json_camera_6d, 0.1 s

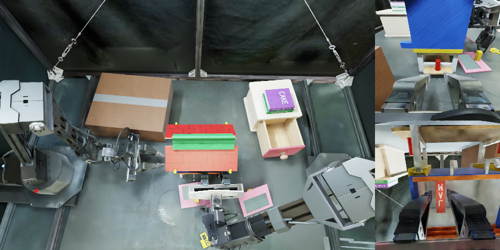R 77 110 698, -1 -78 63, -100 2 1, 24. L -89 119 770, 96 12 25, 0 90 -44, 22. Camera 792, -1 -42 -91
{"right": {"position": [0.077, 0.110, 0.698], "rotation": [0.018, 0.627, 0.779, -1.000, 0.015, 0.011], "gripper": 0.024}, "left": {"position": [-0.089, 0.119, 0.770], "rotation": [0.280, -0.419, -0.864, 0.001, 0.900, -0.436], "gripper": 0.022}}

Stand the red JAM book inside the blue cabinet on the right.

{"right": {"position": [0.077, 0.119, 0.689], "rotation": [0.013, 0.626, 0.780, -1.000, 0.014, 0.005], "gripper": 0.023}, "left": {"position": [-0.089, 0.119, 0.770], "rotation": [0.280, -0.419, -0.864, 0.000, 0.900, -0.437], "gripper": 0.023}}
